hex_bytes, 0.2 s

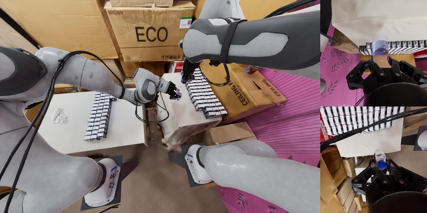R 176 403 388, -1 100 1, 7 1 -100, 31. L 178 540 381, 83 56 6, -7 0 100, 54. Camera 904, 7 89 45, 100 -7 0

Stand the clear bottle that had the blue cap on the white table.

8457487717F7802803FEE8968937277E27F37E9D4B
